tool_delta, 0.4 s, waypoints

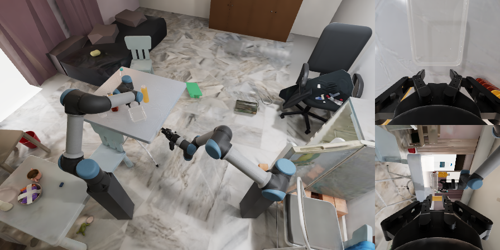R -190 1261 934, -79 1 62, 0 -100 1, 29. L -468 1262 1216, 0 100 0, -91 0 -41, 70. Camera 2066, 0 79 62, 100 0 0

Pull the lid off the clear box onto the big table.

R500500500500500500499 L568515511500500473501
